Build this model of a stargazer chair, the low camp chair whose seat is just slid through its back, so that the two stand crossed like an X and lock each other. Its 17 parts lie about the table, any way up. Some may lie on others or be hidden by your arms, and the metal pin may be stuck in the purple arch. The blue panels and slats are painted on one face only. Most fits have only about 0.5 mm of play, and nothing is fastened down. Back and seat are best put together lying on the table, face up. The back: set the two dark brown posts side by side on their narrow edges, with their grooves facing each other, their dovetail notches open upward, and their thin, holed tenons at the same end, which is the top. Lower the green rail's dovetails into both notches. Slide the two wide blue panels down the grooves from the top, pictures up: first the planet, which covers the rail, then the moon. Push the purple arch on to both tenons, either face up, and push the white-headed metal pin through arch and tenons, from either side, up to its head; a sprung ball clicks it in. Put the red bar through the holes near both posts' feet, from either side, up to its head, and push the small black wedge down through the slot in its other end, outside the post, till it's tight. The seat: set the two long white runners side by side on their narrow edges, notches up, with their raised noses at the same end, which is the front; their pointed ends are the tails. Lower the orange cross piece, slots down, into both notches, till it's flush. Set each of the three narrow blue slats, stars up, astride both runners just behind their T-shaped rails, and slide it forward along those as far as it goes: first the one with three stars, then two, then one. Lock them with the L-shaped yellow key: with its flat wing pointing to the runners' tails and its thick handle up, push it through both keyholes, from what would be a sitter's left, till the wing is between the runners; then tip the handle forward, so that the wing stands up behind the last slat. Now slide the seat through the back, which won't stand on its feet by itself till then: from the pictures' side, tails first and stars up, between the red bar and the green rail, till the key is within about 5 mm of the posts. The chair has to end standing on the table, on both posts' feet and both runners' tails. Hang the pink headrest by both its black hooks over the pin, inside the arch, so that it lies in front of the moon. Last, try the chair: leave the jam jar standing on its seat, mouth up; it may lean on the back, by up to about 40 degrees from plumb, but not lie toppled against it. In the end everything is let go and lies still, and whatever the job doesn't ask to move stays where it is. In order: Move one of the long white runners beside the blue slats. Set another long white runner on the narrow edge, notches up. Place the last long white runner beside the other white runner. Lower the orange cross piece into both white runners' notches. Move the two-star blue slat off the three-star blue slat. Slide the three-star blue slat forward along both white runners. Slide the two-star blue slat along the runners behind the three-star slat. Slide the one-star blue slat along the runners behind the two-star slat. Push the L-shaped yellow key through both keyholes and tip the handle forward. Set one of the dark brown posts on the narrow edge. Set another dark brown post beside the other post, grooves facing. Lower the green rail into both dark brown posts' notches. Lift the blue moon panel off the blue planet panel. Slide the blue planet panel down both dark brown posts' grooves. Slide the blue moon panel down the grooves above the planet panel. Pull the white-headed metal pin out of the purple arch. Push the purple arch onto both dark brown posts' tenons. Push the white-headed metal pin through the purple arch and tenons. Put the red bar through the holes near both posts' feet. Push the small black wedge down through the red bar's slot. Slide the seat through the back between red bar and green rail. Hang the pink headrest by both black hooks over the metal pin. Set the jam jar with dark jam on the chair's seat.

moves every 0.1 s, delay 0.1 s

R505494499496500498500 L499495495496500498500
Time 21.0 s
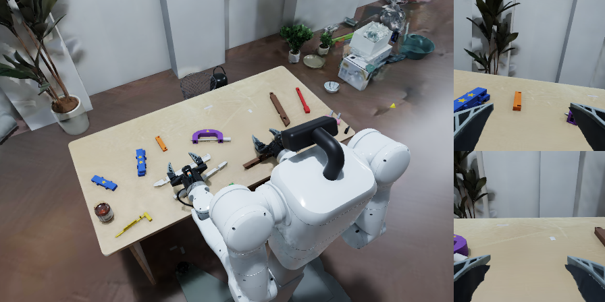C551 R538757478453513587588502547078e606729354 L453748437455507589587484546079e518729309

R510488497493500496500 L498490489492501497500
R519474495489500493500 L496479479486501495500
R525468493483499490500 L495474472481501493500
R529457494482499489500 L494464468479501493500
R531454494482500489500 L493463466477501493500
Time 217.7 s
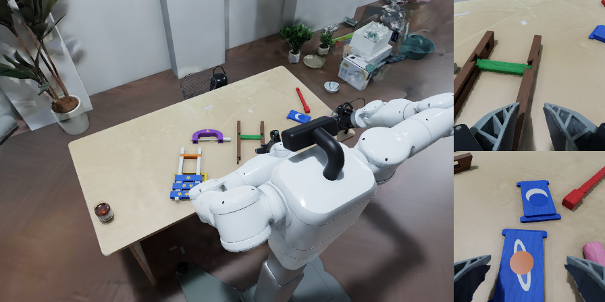C551 R611767493446570546564499577077e656664412 L544760463489566574599499515024e487716370

R496511499
R497510500
R499509501
R499507501
R499507500
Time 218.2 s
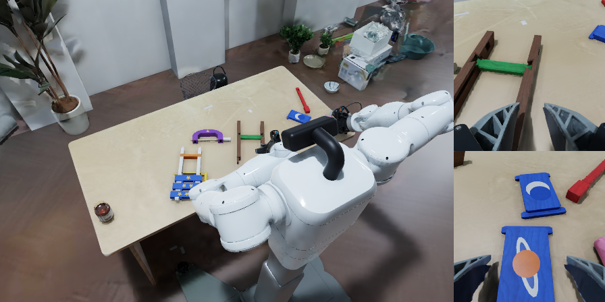C551 R609771494446570546564500576077e654665414 L544760463489566574599499515024e487716370

R498507501
R498508501
R500505500500500500460
R501503499500500500460
R501501500500500500460
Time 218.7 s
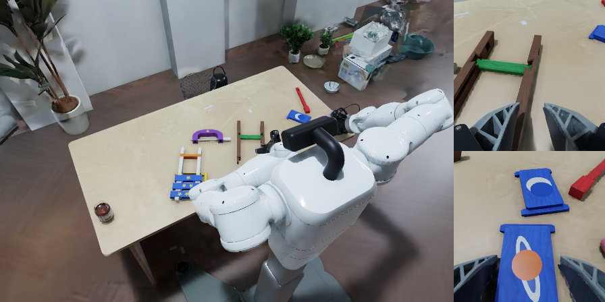C551 R608773494446570546565500576053e652665416 L544760463489566574599499515024e487716370

R501501500500500499460
R500501499500500499460
R500501499500500500460
hold
hold
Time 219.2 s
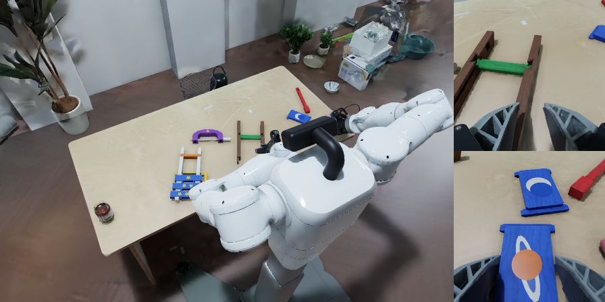C551 R608773494446570546565500576054e653665415 L544760463489566574599499515024e485716369

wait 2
R499493498499499499490 L494500497499500499500
R497486497 L489499494
R486470493500496501490 L477498488497501498500
R477458490501494501490 L470498482496502496500
R462460483502492502490 L461496480496501495500e466502469
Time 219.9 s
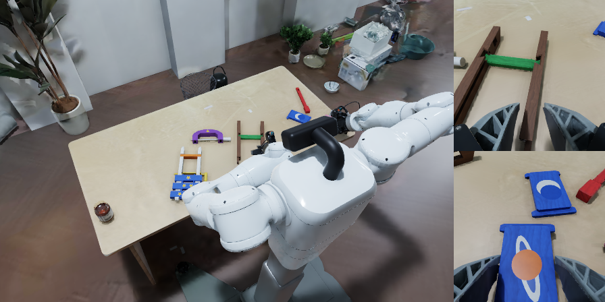C551 R606765489446573541560500580054e657664410 L537760458493569572599496514024e478715365

R449466474502490503490 L459496478495501495500e467501464
R444478467501489502490 L458496476495501495500
R444486466501489501490 L458495477495501495500
R444492463500489501490 L457495477495501495500
R444494463500489502490 L456495477495502496500
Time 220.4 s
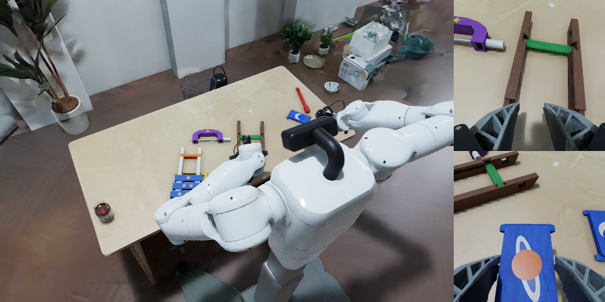C551 R580757473439573531545500589054e660663405 L517757447502576565599488511024e461711348

R445497461500489501490 L456496477495502496500e473484461
R446499460500488501490 L456495477496501496500e477483461
R445498459500488502490 L457496476495500495500
R446498459500489501490 L456496476495501496500
R446501459499488501490e480511525 L455495477495501496500
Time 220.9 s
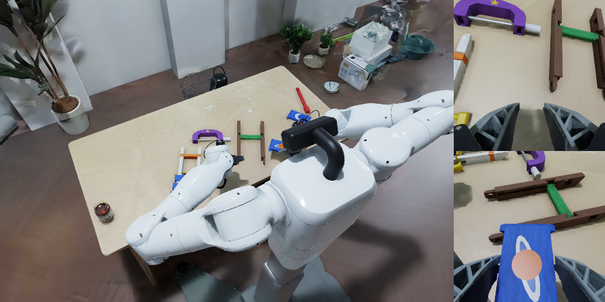C551 R553756453433572519527499596054e652664415 L496755435512581558597479509024e448700331

R446504459499488502490e476516526 L455496476494501496500
R449513462500490503490 L455495477495501497500
R451519465500489503490 L454496478495500497500
R465522484500491501490 L457496479495500497500
R477522501500494501490 L458496480495500497500
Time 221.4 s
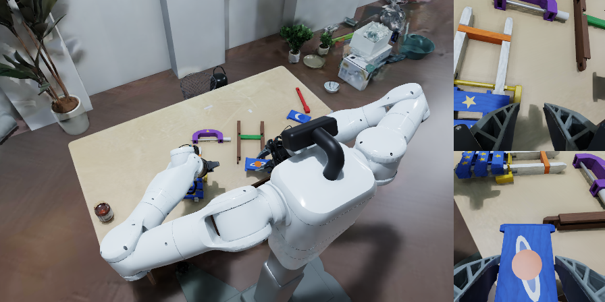C551 R529764437429570505507500600054e639670428 L476753423521584549596472508024e441685317

R487514512500497501490 L464497483496500498500
R494508514 L467497485496500499500
R497503514e498506500 L475498487497500498500
R498501511e500505499 L477497491498500499500
R499500507 L486499494
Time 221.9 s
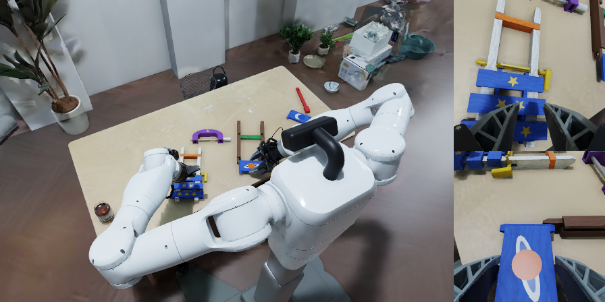C551 R526769442429570503504500600054e632673432 L463752415526586543594468508024e440677312

R499498504 L493499499
R498498501 L498500500
R498498501
R498497501
R498497501
R499498501
hold
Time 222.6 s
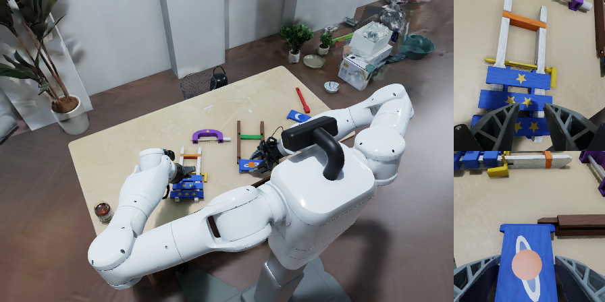C551 R526769443428570503505500600054e632674432 L461752415525586543594468508024e440676311

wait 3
R501499502500499500490
R500499503
R501500505
R500500504
R500500504
R500500504
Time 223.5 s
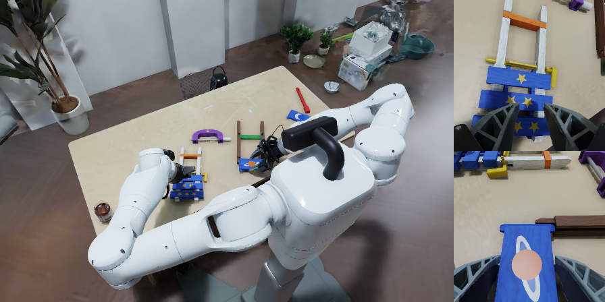C551 R526769444428570503504500600054e632673432 L461752415525587543594468508024e440676311

R499500504
R499500504
R499500504
R499500504
R500500504
